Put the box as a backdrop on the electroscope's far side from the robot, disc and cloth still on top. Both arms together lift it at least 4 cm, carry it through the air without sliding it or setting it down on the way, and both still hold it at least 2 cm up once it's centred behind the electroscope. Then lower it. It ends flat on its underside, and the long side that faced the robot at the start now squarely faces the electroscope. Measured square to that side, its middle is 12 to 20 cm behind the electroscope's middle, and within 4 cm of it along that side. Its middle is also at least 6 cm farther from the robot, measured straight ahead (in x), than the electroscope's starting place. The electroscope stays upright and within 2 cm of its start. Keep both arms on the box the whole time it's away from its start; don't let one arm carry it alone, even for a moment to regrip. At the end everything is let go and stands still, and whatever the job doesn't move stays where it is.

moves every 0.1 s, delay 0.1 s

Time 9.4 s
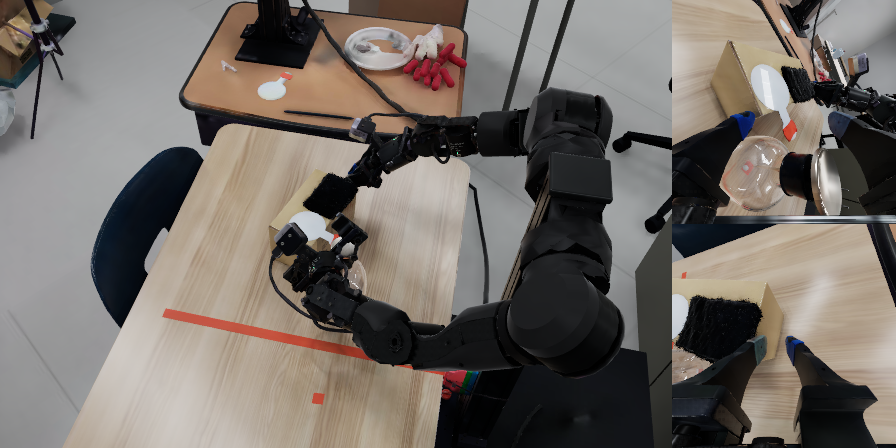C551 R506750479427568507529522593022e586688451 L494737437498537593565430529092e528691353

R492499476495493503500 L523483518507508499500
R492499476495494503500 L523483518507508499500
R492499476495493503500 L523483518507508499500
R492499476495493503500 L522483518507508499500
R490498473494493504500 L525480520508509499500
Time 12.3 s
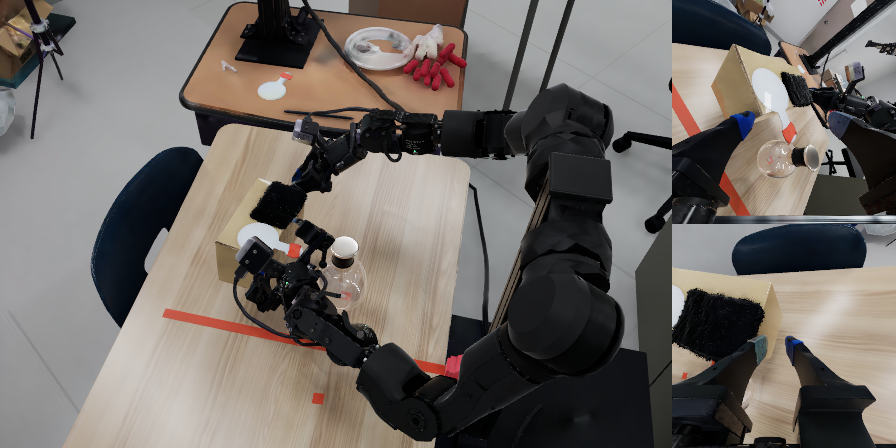C551 R479734459424565491506521598021e571688450 L476718417473535590561435544092e532696334

R488496457493487506500 L526492521508510499500
R489497457492487506500 L526493521507509499500
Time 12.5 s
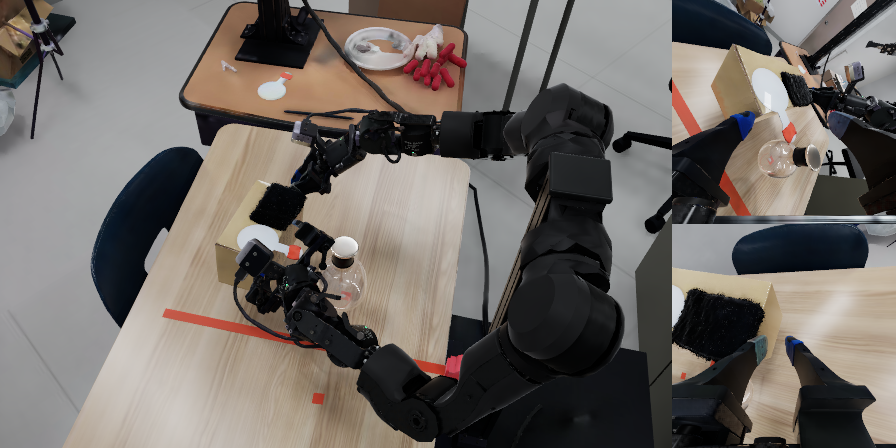C551 R478735458424564491506521598021e570689450 L475719416473535590561435544092e533696334

R489496457492488506500 L527492521507509500500
R489496457493488506500 L526492521508509500500
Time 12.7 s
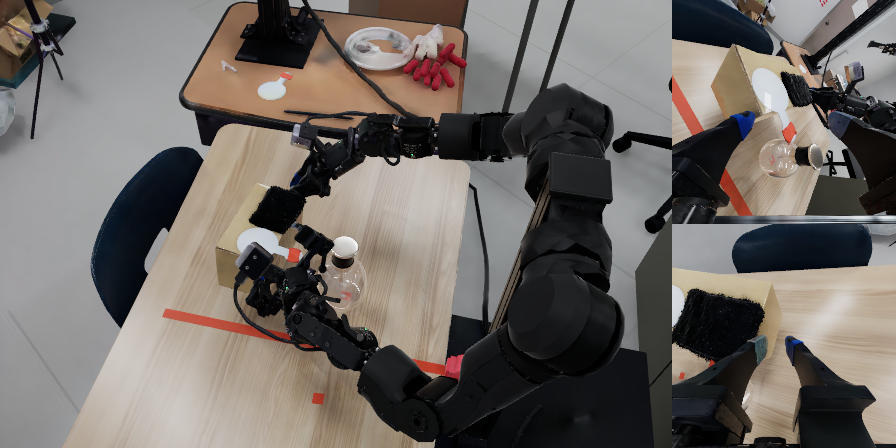C551 R478736458424564490505521598021e570689449 L475720416472535589561435545092e533696333

R489494458493488505500 L527491522508510499500
R490492459492488505500 L527488523507510499500
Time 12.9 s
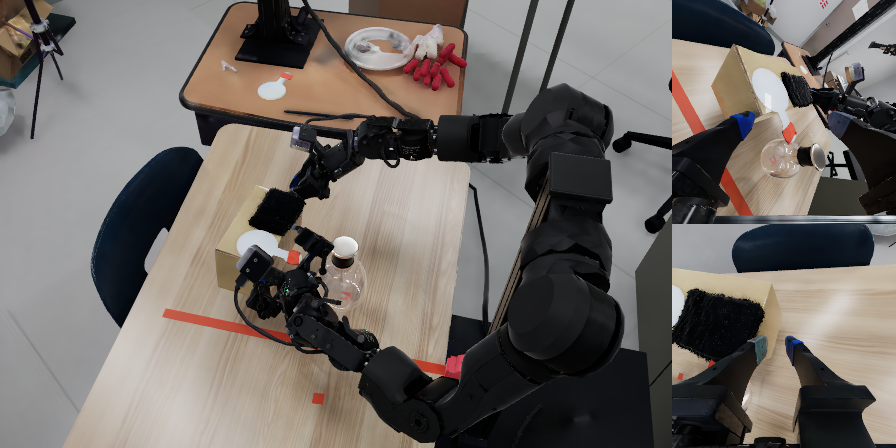C551 R478737457424564490505521598021e569689449 L475721415471535589561435545092e533697333

R490490460492488506500 L527486524507510500500
R490490460493488506500 L528486524508511500500
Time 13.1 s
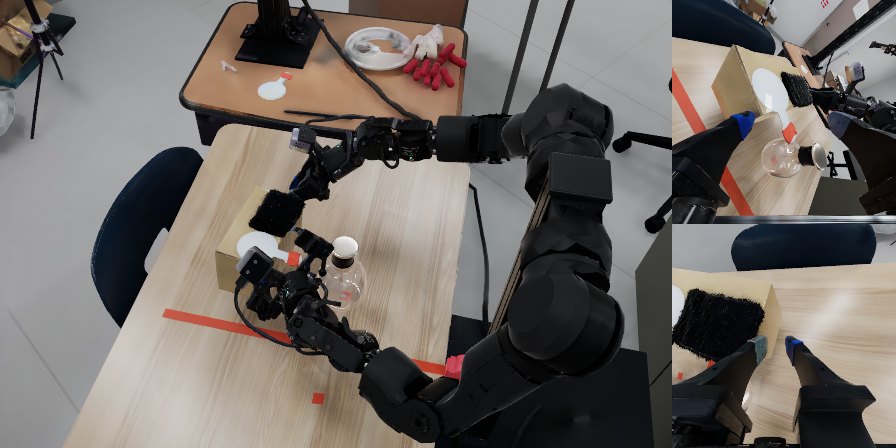C551 R478738457424565490505521598021e569689449 L475721415471535589561435545092e533697333

R490490460493488506500 L528485524508511500500
R491490460493488506500 L528486524507511500500
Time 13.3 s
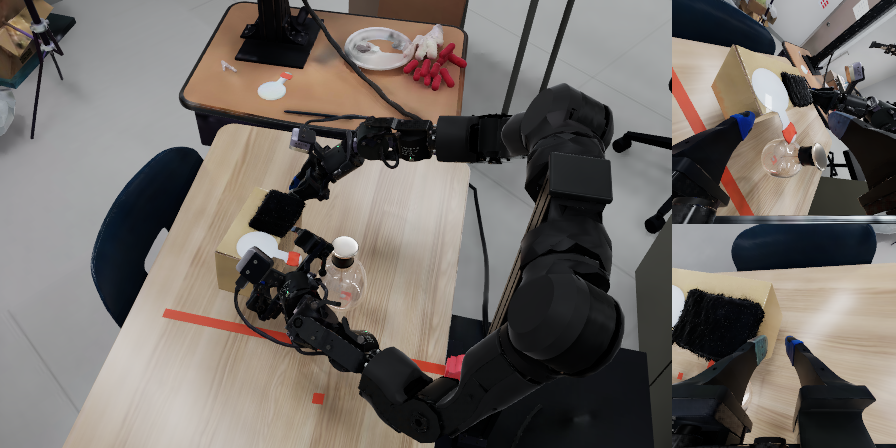C551 R478738457424565490505521598021e569689448 L475721415471535589561435545092e533697333

R491490460492488506500 L528485524507510499500
R491490460492488506500 L528485524507510499500
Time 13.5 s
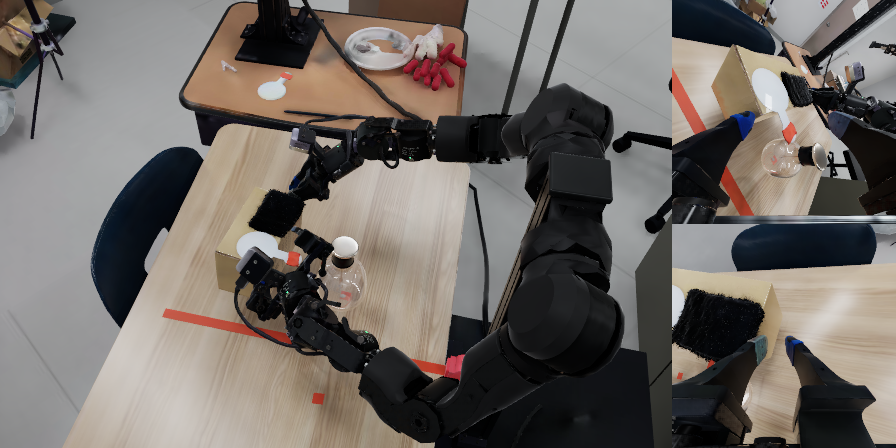C551 R478738457424565490505521598021e569689449 L475721415471535589561435545092e533697333

R491490460492488506500 L528485524508511500500
R490490460493488506500 L527485524508511500500
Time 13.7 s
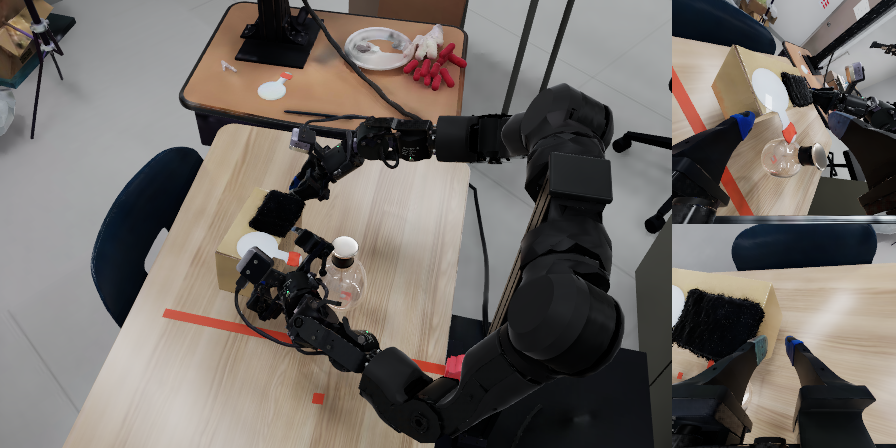C551 R478738457424565490505521598021e569689449 L475721415471535589560434545092e533697333

R490489460493488506500 L527485524508511500500
R490489460492488506500 L527485524507511500500
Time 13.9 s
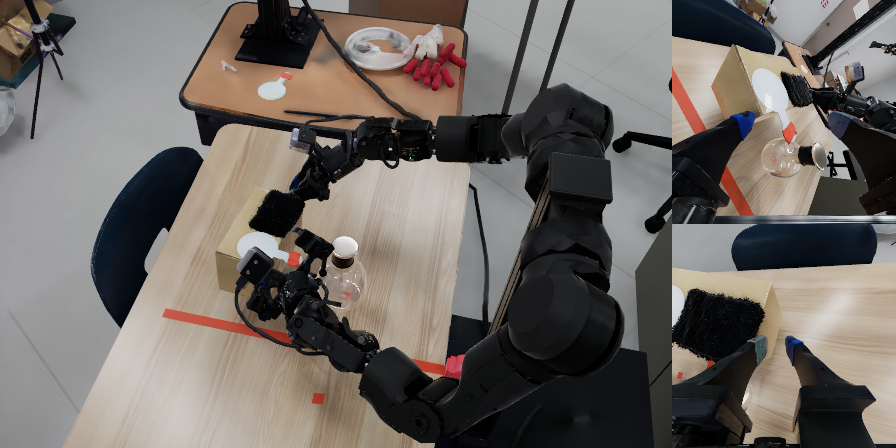C551 R478738457424565490505521598021e569689449 L475721415471535589561434545092e533697333

R490489460492489506500 L527485524507511500500
R490494459494488505500 L526491523509510499500
R490500458495488504500 L526497522510510498500
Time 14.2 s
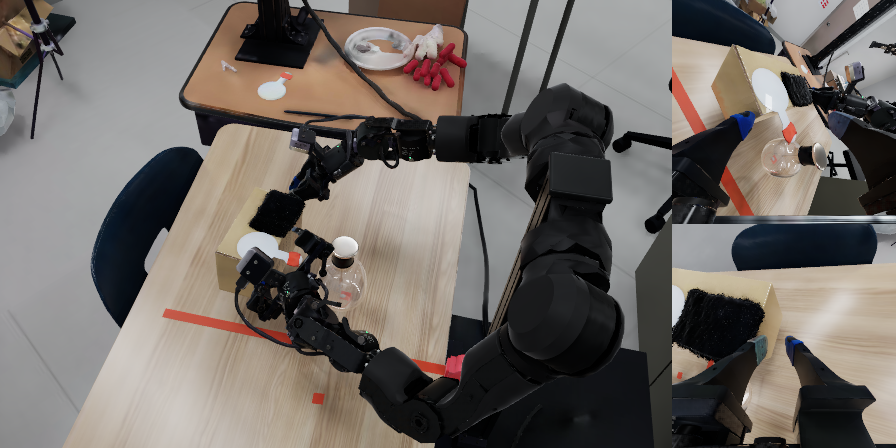C551 R478738457424565490505521598021e569689448 L475722415471535589561434545092e533697333

R490508456496487502500 L525505522512509497500
R491513456497487502500 L525510523513508497500
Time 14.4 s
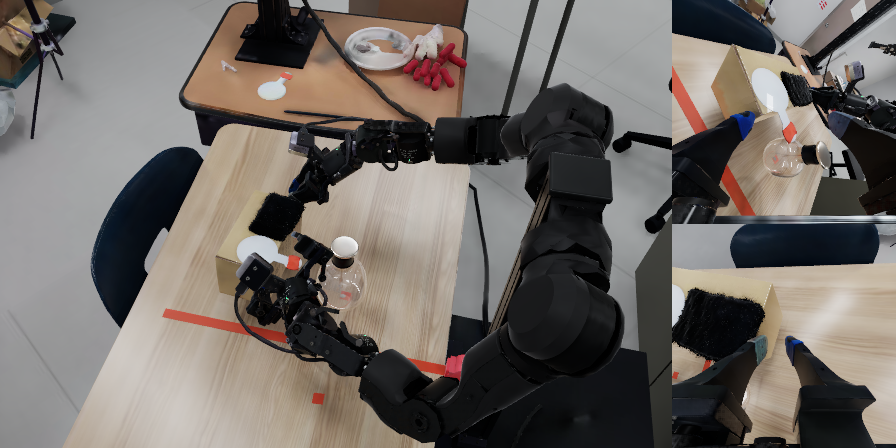C551 R477740457425566491504519598021e568689448 L475725414472533590560433543092e533697334

R491513456496487502500 L526509524512508497500
R491513456495488502500 L526506526510509498500
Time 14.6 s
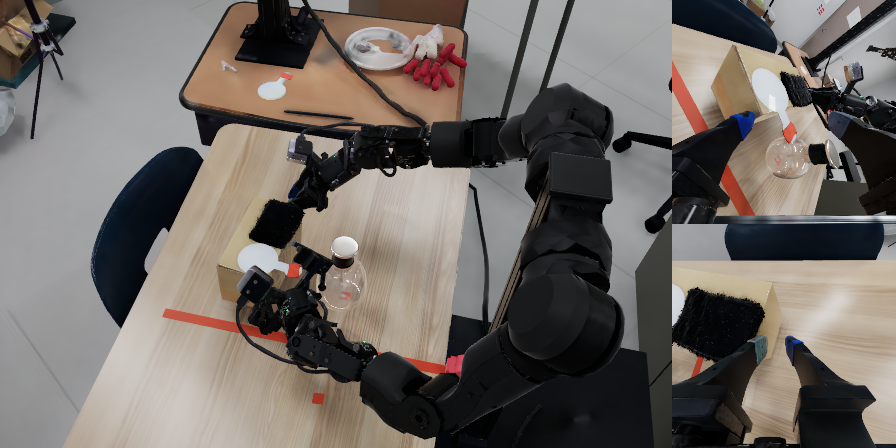C551 R477744456427567492503515599021e566690447 L475730413471530591558430542092e534697335

R490508457494488503500 L525499528509510499500
R489504458493489504500 L525494529508511500500
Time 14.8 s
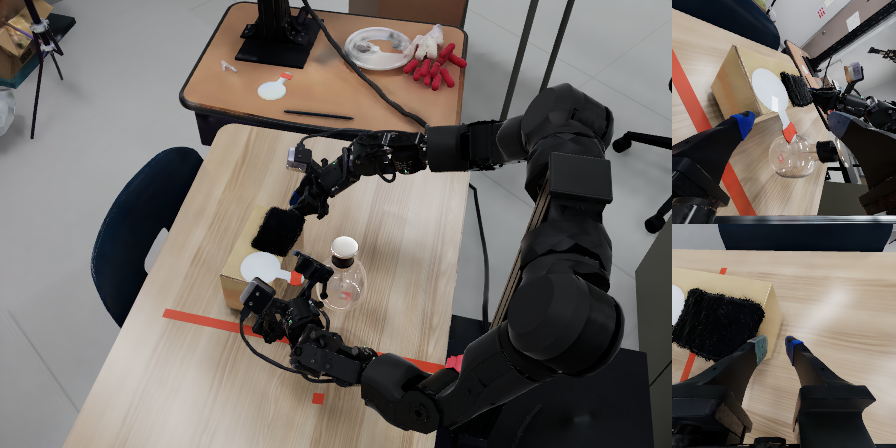C551 R478748456428569493503513599021e565690446 L476735412471530591556428541092e534697337

R490500461492489505500 L522488529508510502500
R492501463492490504500 L522490526507510502500
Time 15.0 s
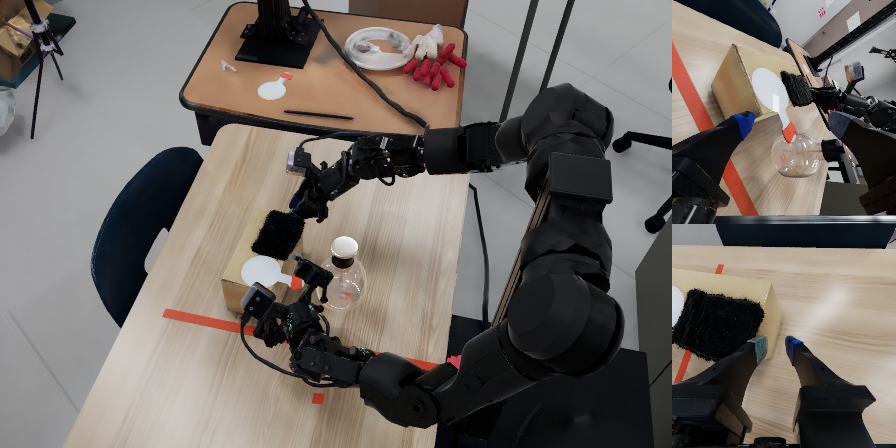C551 R477749456428569493503513599021e564691445 L475737412471529591556428541092e533697339

R495501470494492502500 L519493521505508500500
R497501477496493501500 L515496515502506500500
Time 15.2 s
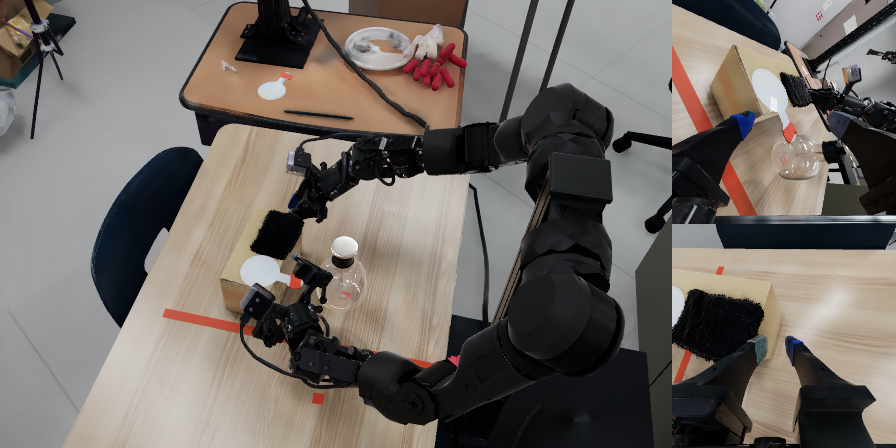C551 R477750456427568493503513599021e563691445 L475737412470527592556427540092e533696339

R499502485497495500500 L512498510501505499500e498499500
R501503493498497499500 L507500505500503499500e497498499
